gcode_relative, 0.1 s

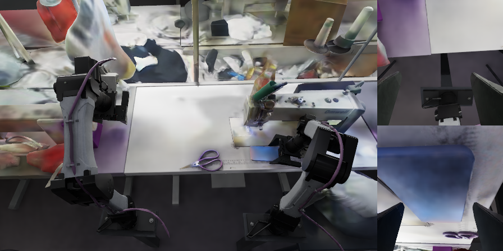R 298 -324 17, 6 21 -98, -99 11 -4, 87. L 271 318 296, 44 -1 -90, -3 -100 0, 87. Camera -162 23 889, 57 4 -82, 4 -100 -2

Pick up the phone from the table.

T1 G91 G1 X0.5 Y0.2 Z0.0 A0.1 B-0.1 C0.0 S56.2
